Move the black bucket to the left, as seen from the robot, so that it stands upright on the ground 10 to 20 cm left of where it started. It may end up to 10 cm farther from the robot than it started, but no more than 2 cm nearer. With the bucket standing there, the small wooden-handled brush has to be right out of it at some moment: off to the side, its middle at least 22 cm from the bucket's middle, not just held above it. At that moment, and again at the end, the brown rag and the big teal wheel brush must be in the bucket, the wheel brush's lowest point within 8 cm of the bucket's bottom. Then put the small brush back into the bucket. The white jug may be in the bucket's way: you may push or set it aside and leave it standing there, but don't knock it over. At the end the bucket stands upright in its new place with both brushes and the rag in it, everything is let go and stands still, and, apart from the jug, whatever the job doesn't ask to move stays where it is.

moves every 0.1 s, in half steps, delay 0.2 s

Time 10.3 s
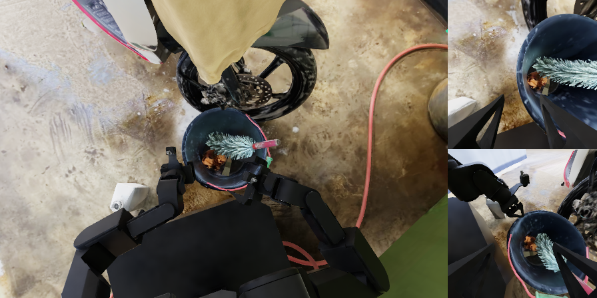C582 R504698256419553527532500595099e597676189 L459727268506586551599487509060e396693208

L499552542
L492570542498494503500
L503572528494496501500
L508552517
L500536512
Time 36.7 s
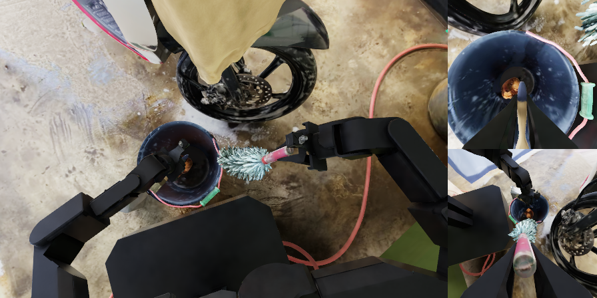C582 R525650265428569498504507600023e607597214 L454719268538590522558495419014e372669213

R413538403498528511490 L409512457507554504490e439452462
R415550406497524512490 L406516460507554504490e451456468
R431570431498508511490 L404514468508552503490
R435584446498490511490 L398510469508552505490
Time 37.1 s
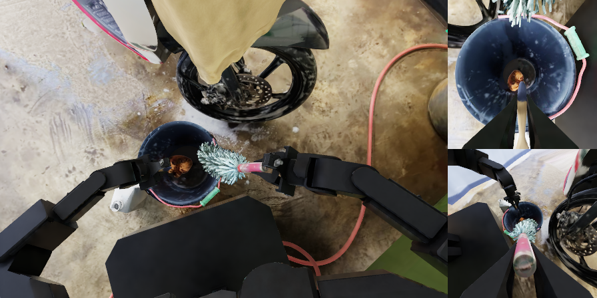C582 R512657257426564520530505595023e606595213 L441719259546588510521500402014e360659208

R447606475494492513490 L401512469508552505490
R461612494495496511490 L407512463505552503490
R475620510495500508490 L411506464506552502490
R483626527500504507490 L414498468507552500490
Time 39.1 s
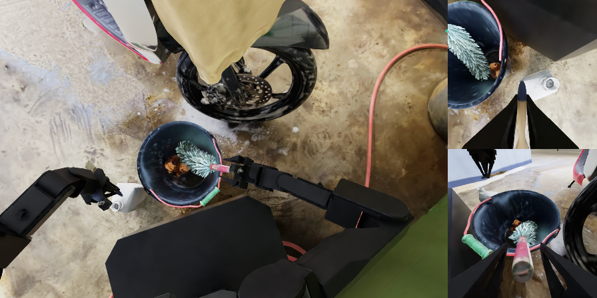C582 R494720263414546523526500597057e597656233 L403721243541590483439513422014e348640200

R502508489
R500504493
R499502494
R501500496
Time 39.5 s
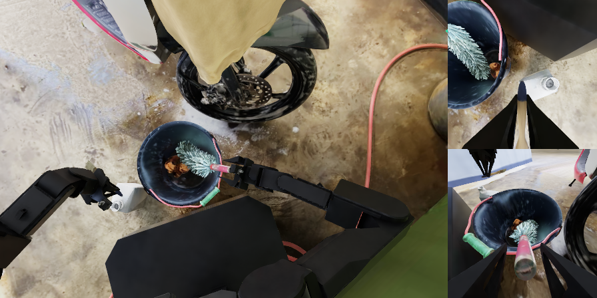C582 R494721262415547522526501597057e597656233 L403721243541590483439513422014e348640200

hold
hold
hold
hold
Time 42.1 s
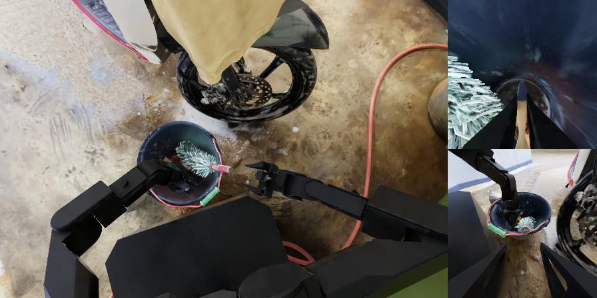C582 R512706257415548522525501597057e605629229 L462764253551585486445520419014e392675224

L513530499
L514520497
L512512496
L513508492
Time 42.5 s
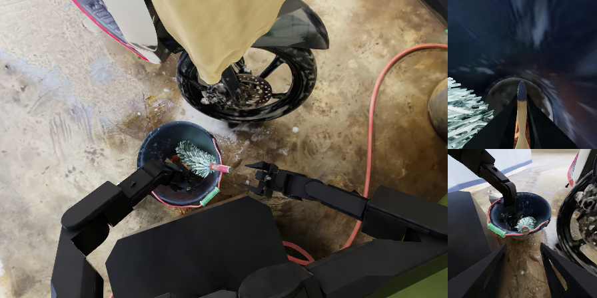C582 R512706257415548521525501597057e605629229 L462770253551585486445519419014e396677225

L511506490498500499517
L511506490498500499517
L511506490498500499514
L510504492
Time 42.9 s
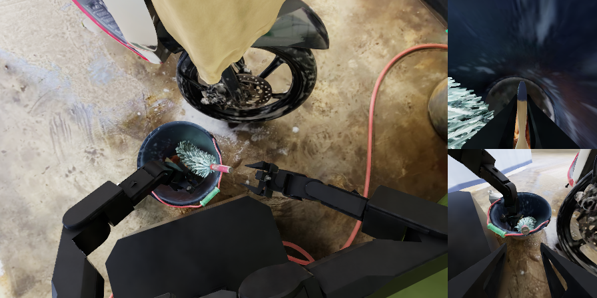C582 R512706257415548521525501597057e605629229 L463770253551585486445519418028e396678225

L509502497
L510500499
L507498500
L506498499
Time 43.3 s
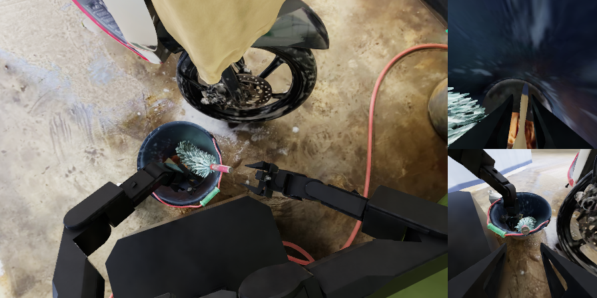C582 R512706257415548521525501597057e605629229 L463771252551585486445519418029e397678224

hold
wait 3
L500474500
L499448502
L504400505
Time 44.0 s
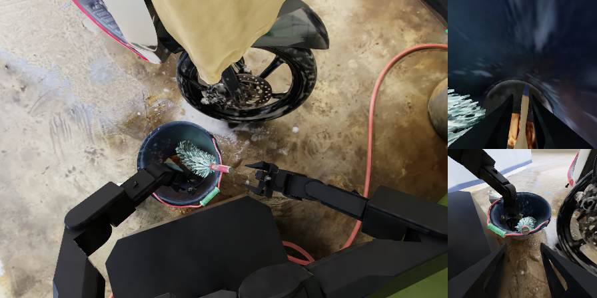C582 R512706257415548521525501597057e605629229 L463771251549586485445517418029e395678224

L486374515
L486350522508502495500
L492344519508502495500
L496350514508502495500
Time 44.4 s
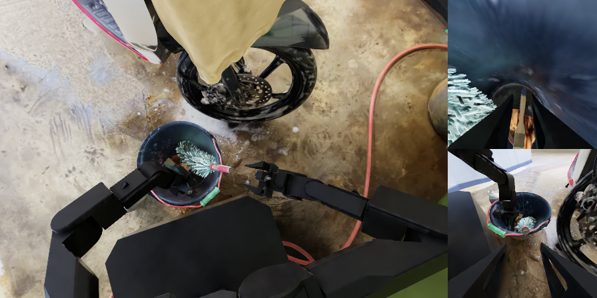C582 R512706257415548521525501597057e605629229 L464752249550585483446515417029e388674223

L491358513507502497500
L487394516507500500500
L487428520510500499500
L487464508
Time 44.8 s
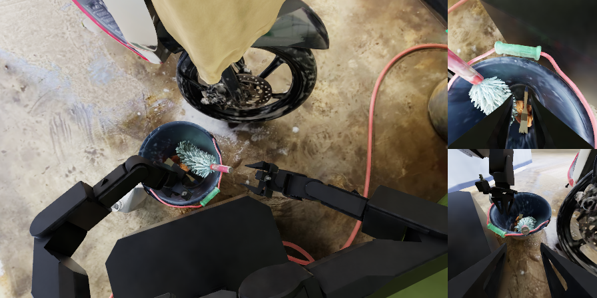C582 R512706257415548521525501597057e605629229 L465727249551584483445517418029e380668222

L485482509
L486488510
L488488511
L488488511
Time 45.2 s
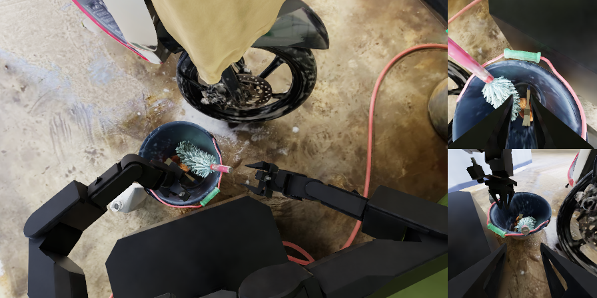C582 R512706257415548521525501597057e605629229 L465724249551584484445518419029e379666222

L488488511
L491490511
L497494505
hold
hold
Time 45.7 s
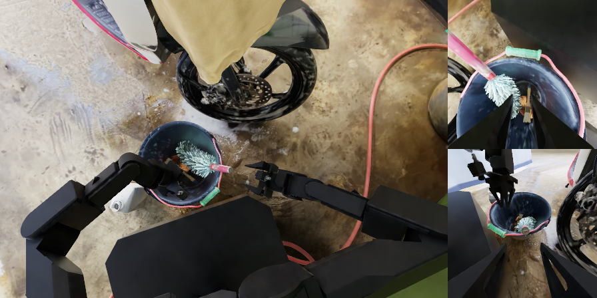C582 R512706257415548521525501597057e605629229 L463722250551585485445519418029e378665223

hold
hold
hold
hold
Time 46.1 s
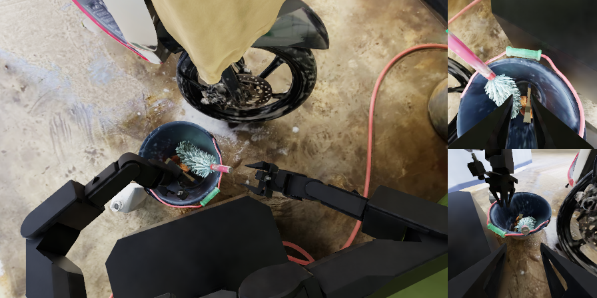C582 R512706257415548521525501597057e605629229 L463722250551585485445519418029e378665223

hold
hold
hold
hold
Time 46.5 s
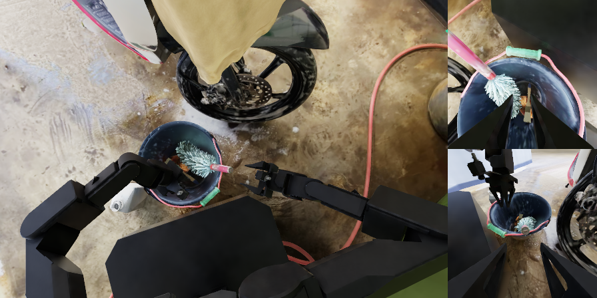C582 R512706257415548521525501597057e605629229 L463722250551585485445519418029e378665223

hold
hold
hold
hold
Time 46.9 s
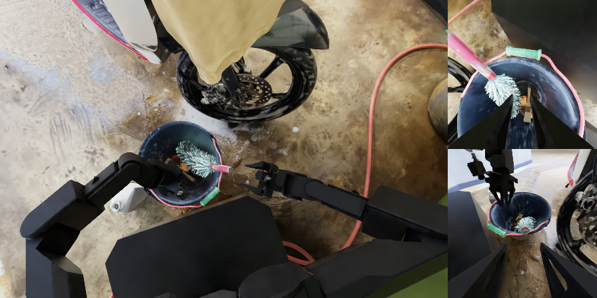C582 R512706257415548521525501597057e605629229 L463722250551585485445519418029e378664223

done
